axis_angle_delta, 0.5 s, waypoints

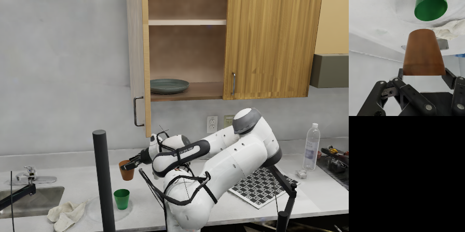R 528 71 227, 61 64 -48, -73 68 -2, 77. Camera -786 341 907, 88 -35 -32, -36 -93 0

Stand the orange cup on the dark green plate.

position: 0.2 -11.8 18.8; rotation: 0.10 -0.01 -0.99 11.1; gripper: 3.6
